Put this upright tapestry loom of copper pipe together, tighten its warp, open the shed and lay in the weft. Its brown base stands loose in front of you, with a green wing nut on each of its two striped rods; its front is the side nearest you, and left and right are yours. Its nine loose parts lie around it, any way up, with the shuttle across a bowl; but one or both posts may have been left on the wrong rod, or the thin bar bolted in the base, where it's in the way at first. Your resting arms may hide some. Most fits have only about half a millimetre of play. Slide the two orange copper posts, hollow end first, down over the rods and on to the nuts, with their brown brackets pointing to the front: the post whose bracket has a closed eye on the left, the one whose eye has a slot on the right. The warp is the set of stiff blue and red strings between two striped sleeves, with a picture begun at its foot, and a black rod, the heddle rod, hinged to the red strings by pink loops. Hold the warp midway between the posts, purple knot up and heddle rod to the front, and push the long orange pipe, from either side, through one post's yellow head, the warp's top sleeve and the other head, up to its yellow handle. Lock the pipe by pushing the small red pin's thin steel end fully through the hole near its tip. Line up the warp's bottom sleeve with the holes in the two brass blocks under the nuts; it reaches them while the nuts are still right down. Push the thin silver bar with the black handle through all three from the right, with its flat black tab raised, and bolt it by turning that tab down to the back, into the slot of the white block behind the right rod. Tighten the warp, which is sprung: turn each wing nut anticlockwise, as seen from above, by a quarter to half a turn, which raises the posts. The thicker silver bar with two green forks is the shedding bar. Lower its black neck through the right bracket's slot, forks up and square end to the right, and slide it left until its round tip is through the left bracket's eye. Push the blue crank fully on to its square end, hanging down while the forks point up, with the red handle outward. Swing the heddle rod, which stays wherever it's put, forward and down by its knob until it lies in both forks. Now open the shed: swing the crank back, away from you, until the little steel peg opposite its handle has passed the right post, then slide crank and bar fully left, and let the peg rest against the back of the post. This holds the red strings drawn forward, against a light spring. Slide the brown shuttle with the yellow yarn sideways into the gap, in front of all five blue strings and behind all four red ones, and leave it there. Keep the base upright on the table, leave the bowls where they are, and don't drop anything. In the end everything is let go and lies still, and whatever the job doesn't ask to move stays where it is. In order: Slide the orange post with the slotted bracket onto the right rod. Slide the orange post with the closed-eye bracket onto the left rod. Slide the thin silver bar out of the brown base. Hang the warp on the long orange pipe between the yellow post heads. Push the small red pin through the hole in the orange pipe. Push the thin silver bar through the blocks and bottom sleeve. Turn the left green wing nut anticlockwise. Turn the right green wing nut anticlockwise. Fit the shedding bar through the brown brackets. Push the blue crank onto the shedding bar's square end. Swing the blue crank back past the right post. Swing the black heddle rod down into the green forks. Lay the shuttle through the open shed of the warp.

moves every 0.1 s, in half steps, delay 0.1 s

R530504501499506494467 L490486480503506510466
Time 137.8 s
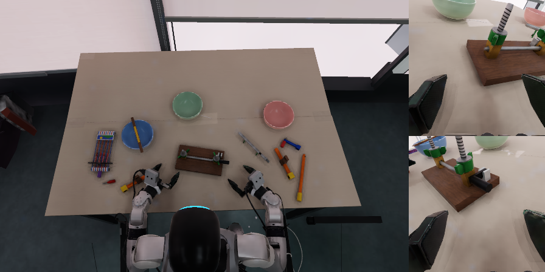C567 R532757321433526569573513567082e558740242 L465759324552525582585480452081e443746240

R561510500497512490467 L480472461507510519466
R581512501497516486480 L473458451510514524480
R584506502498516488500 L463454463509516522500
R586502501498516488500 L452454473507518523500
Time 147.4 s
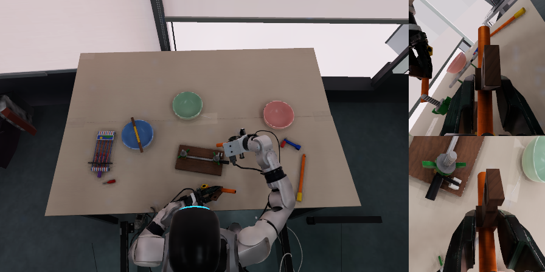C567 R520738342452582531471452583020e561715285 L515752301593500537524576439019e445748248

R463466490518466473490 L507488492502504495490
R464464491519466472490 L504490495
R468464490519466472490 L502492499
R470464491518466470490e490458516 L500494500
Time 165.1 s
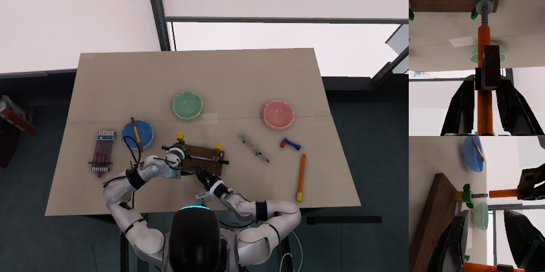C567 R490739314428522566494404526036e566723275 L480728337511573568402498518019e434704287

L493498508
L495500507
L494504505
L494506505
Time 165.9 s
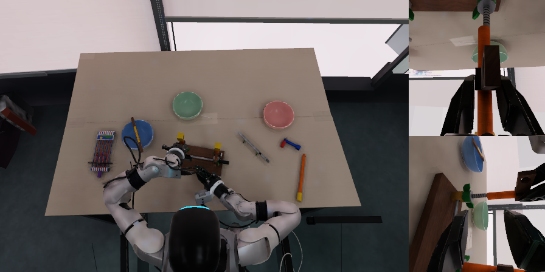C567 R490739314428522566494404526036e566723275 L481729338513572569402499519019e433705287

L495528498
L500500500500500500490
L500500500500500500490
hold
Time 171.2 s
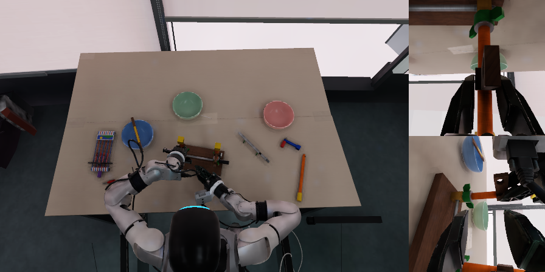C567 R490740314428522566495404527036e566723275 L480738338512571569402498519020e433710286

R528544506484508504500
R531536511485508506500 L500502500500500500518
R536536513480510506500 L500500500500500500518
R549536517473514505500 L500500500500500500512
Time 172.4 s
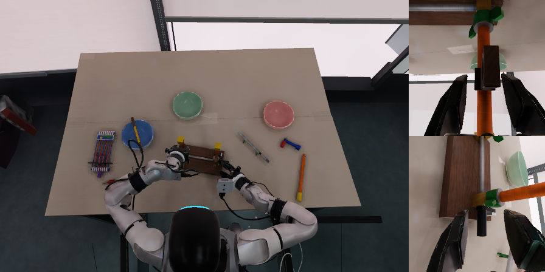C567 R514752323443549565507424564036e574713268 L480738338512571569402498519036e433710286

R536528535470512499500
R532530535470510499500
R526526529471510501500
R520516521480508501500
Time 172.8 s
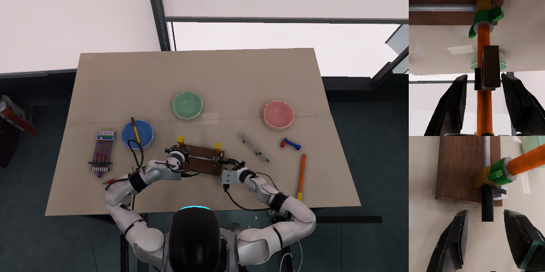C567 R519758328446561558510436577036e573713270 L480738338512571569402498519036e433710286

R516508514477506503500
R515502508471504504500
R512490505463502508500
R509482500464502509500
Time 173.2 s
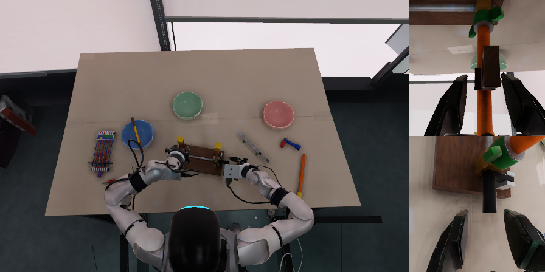C567 R522760330447570548512450586036e572712272 L480738338512571569402498519036e433710286

R508482503475504508500
R506482503479504507500
R505480504480504506500
R502476504480504506500
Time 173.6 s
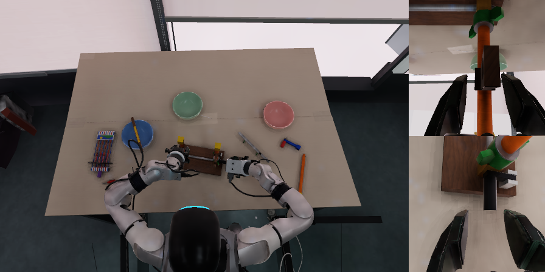C567 R522758329444575535513466593036e572710274 L480738338512571569402498519036e433710286

R500476500480504506500
R502482504487504505500
R504488507493504504500e498504501
R503490510
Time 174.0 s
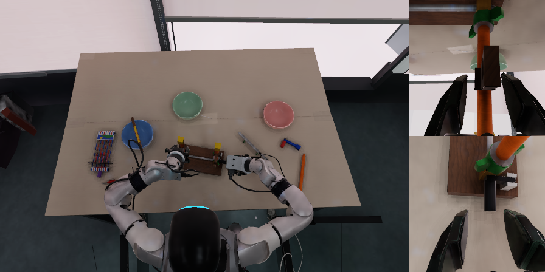C567 R522756328443577527514477596036e571709276 L480738338512571569402498519036e433710286

R503490510
R505490511
R505492509
R505494509
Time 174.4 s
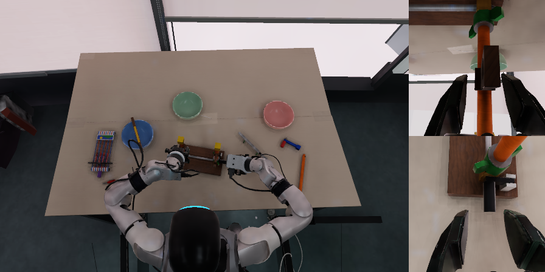C567 R522756329442577527515478596036e571710276 L480738338512571569402498519036e433710286

R503494505
R500496504
hold
hold
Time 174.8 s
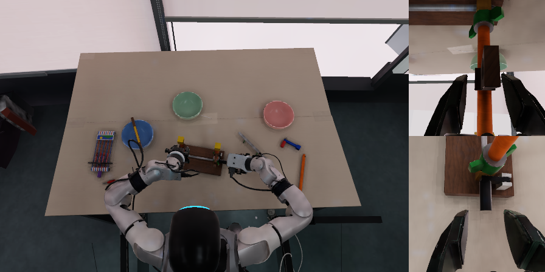C567 R523755330442577528515477596036e571710276 L480738338512571569402498519036e433710286

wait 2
R496506505498498501500
R490514507494498501500
R494512505494498501500
R496514505
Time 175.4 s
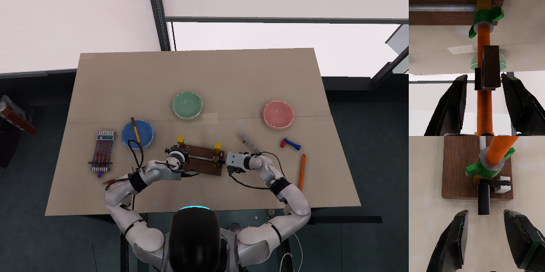C567 R521756331441577526515479597036e570711277 L480738338512571569402498519036e433710286

R495514503
R490514503
R492514502
R491514505
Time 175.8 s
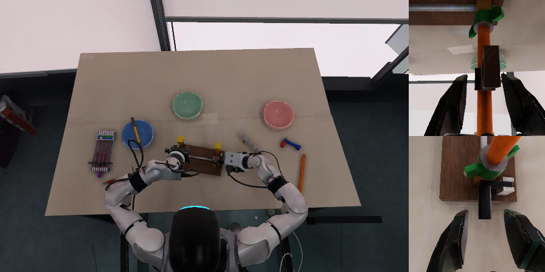C567 R520758331441577525515480597036e568712279 L480738338512571569402498519036e433710286

R491514505
R495510503
R498506501
R500502500500500500470
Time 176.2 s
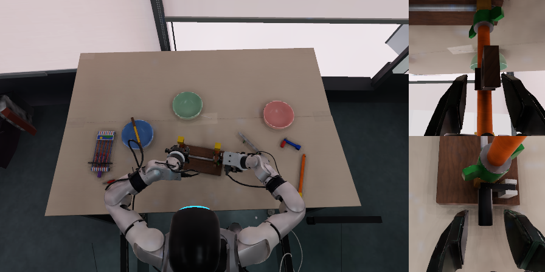C567 R519760332441577525515480597036e567713279 L480738338512571569402498519036e433710286

R499502498500500500470
R497502499500498500484
R497502499500500500493
R497502499500500500493
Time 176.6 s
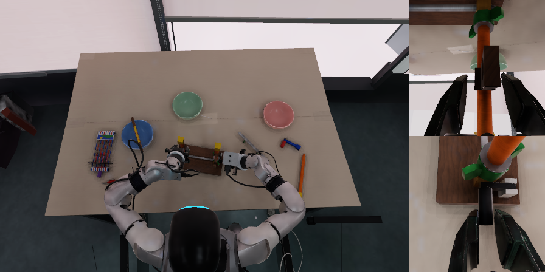C567 R519760332442577525515480597015e567713279 L480738338512571569402498519036e433710286

R497502499500500500493
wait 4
R500500500
hold
R499500498510500497490
R499498498522502495490
R498498501530502493490
R498498501533500494490
R498498501535500493490
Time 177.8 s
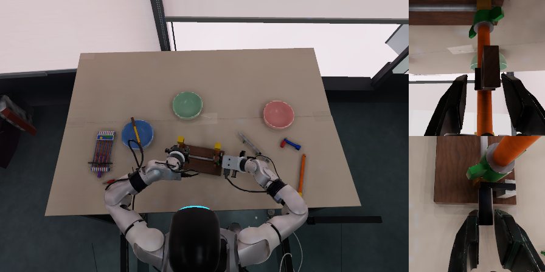C567 R519760332444576533515470594015e569713277 L480738338512571569402498519036e433710286

R498498501536498495490
R498498501535498493490
R498498501535498493490
R500498500537500492490
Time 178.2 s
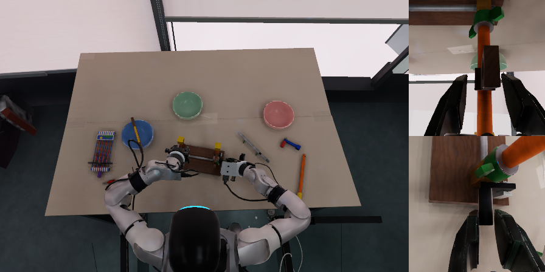C567 R519759331447568550513448584015e571715273 L480738338512571569402498519036e433710286

R500498500537500494490
R500498500537498494490
R498498501537498492490
R504498498527498495490
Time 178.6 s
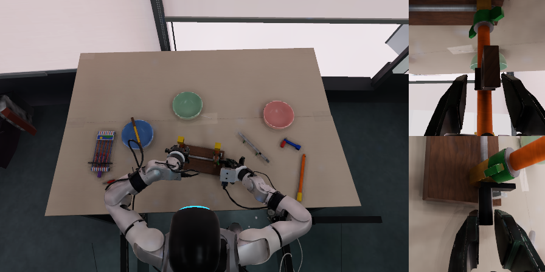C567 R519759331449559563511432573015e572716271 L480738338512571569402498519036e433710286

R510498497516500496490
R516500496506500499490
R520500494
R522500495506500499490
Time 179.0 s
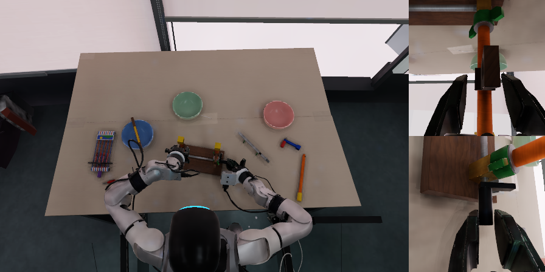C567 R520759330450552569509424564015e572717269 L480738338512571569402498519036e433710286

R522500495510500497490
R522500495514498497490
R522498495518498495490
R516500496512500496490
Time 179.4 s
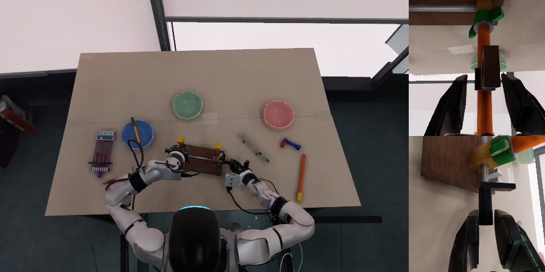C567 R524759330450548572509420559015e574716267 L480738338512571569402498519036e433710286

R513500495508500498490
R516500496508500498490
R516500496508500498490
R516500496506500499490
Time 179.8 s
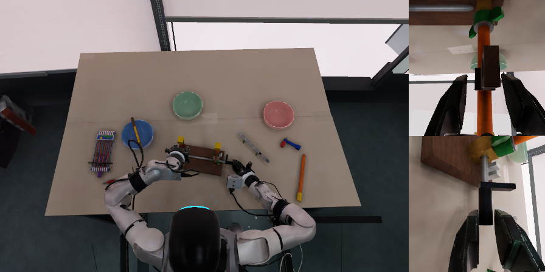C567 R526759329450545574508417555015e574716265 L480738338512571569402498519036e433710286

R518500495506500499490
R516500496506500499490
R510500497
R505500497
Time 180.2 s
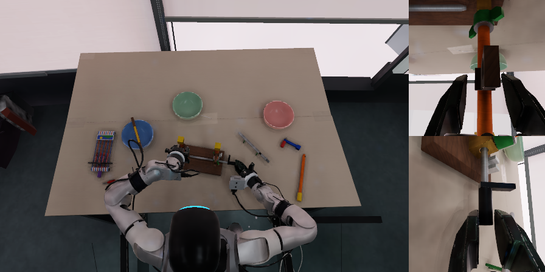C567 R528759329450542576507415552015e575716264 L480738338512571569402498519036e433710286

R505500497
R505500497
hold
hold
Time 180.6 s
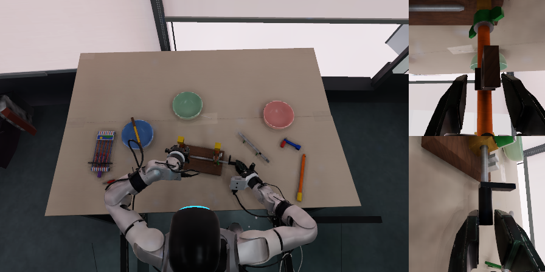C567 R529759329451542576507414551015e575715264 L480738338512571569402498519036e433710286

hold
hold
R505502497
R512500496
R512500496
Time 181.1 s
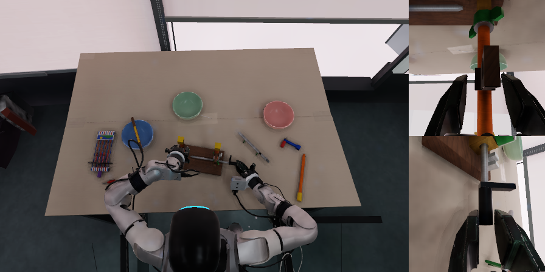C567 R530759328451542577507414551015e575715264 L480738338512571569402498519036e433710286

R512500496
R512502496
R512502496
R512502496
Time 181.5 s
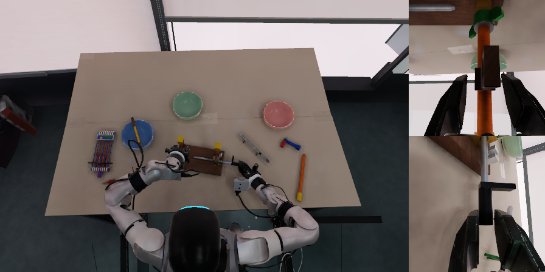C567 R532759328451541577507414551015e576714263 L480738338512571569402498519036e433710286

R514500497
R514502497
R513502495
R516502496
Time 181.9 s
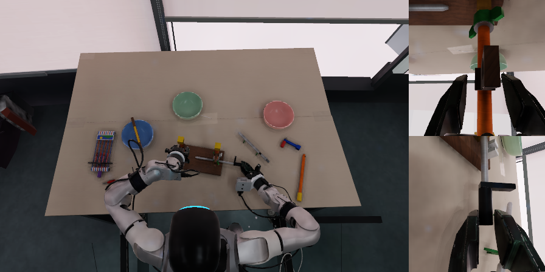C567 R534759327451541577506414551015e576713263 L480738338512571569402498519036e433710286

R513502495
R514502497
R516502496
R514502497
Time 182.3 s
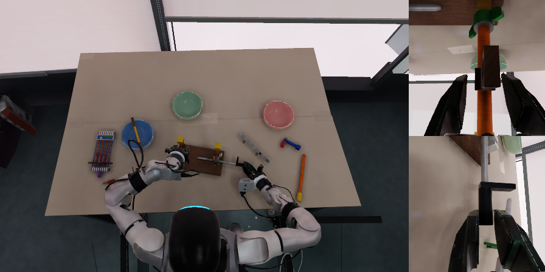C567 R537759327451541577506414550015e576712262 L480738338512571569402498519036e433710286

R516502496
R516502496
R516502496
R516502496
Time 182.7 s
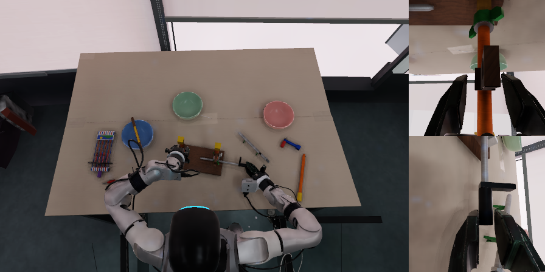C567 R539759326451541577506414550015e577712261 L480738338512571569402498519036e433710286

R518502495
R516502496
R516502496
R516502496
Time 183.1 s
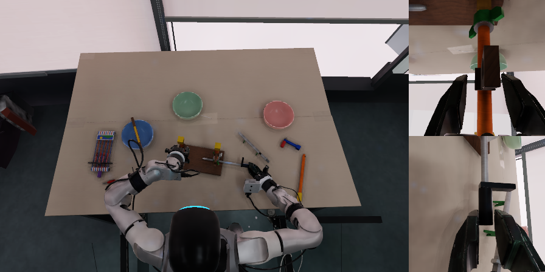C567 R542759326450541576506414550015e577711261 L480738338512571569402498519036e433710286

R516502496
R516502496
R518502495
R518502495500502500490
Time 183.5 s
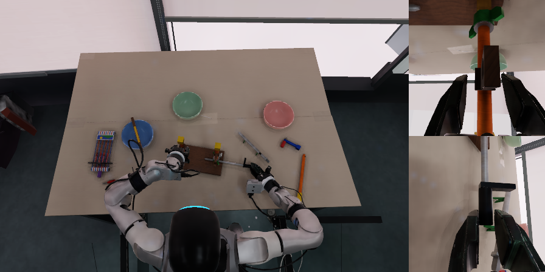C567 R544759326450541576506414550015e577711261 L480738338512571569402498519036e433710286

R519502497502502499490
R519502497
R519502497504500498490
R519502497
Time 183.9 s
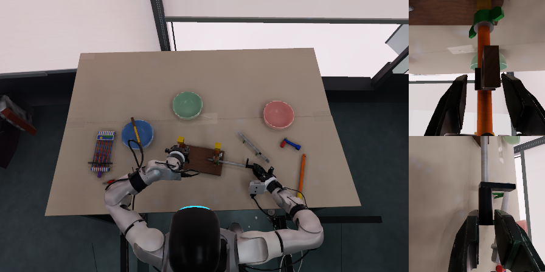C567 R547759325451540577506413549015e577711260 L480738338512571569402498519036e433710286

R521502496504500498490
R516502496
R512502498
R506504499
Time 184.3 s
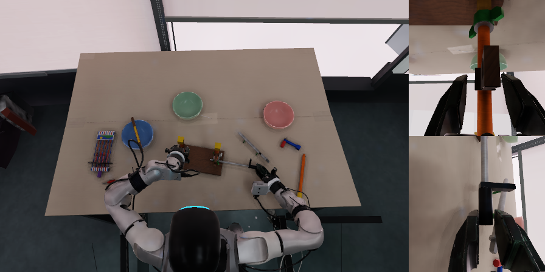C567 R549759325451539578505412547015e577711260 L480738338512571569402498519036e433710286

R504504498
R502504499
R502504499
R502504499
R502504499
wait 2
R502502499500502500530 L497474486
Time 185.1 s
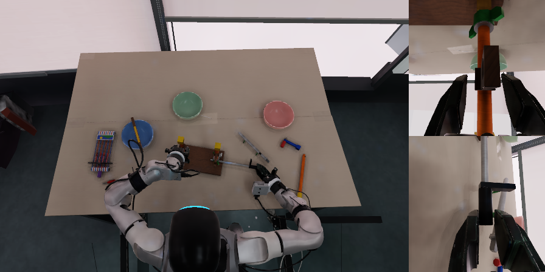C567 R550759325450539578505412547015e577711260 L480738338512571569402498519036e433710286

R502502499500502500530 L495448473
R518490477499504503523 L495448460496496488505
R532480457498506505505 L495464455492490475505
R540476455496516513500 L493484465490484463500
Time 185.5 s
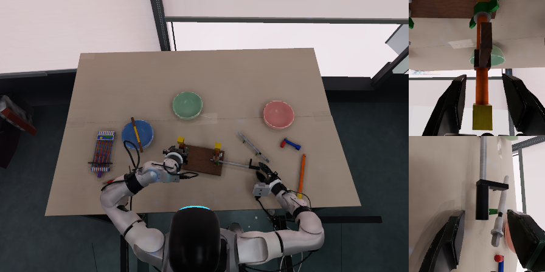C567 R552759322452539578506412548044e578710259 L478731334513571569401501517039e430707284

R535476468495526521500 L493492477491482460500
R535484477495534525500 L493496486491480457500
R536488479496536527500 L493496490493480456500
R536494482494536528500 L492498493494478458500
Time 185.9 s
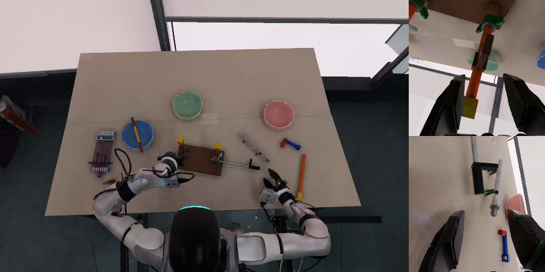C567 R559756316460537584523416548045e579704255 L476730330521572566403525504040e426708278

R536496482494536528500 L489496497495478460500
R536500482493536526500 L481496498493478461500
R536502479491534527500 L473498500492476459500
R536502479490534528500 L470502502491474460500
